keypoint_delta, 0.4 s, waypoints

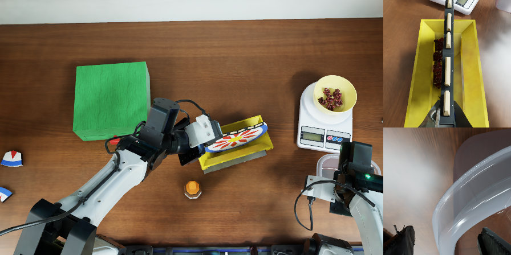R 388 843 121, 36 93 4, 23 -12 97, 50. L 38 777 257, 75 62 23, 29 1 -96, 9. Camera 906, -1 94 35, 100 1 0

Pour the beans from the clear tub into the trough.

R498474498501501497502498506 L500500500497500509503500491
